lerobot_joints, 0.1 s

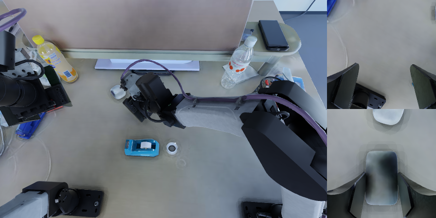R joints 52 126 78 11 -6 -4, 332 140 27, 41 70 -58, 86 -51 -1, 52. L joints 1 64 63 -61 -15 -25, 233 344 185, 44 26 -86, 50 -87 -1, 87. Camera 55 5 554, 46 6 -89, 6 -100 -3
{"right_j1.pos": 51.7, "right_j2.pos": 125.6, "right_j3.pos": 78.0, "right_j4.pos": 11.5, "right_j5.pos": -6.4, "right_j6.pos": -4.0, "right_grip.pos": 60, "left_j1.pos": 1.2, "left_j2.pos": 64.0, "left_j3.pos": 62.8, "left_j4.pos": -61.4, "left_j5.pos": -14.6, "left_j6.pos": -24.9, "left_grip.pos": 100}

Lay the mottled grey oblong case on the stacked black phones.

{"right_j1.pos": 51.7, "right_j2.pos": 123.1, "right_j3.pos": 80.0, "right_j4.pos": 9.1, "right_j5.pos": -6.3, "right_j6.pos": -4.1, "right_grip.pos": 46, "left_j1.pos": 1.2, "left_j2.pos": 64.0, "left_j3.pos": 62.8, "left_j4.pos": -61.4, "left_j5.pos": -14.6, "left_j6.pos": -24.9, "left_grip.pos": 100}
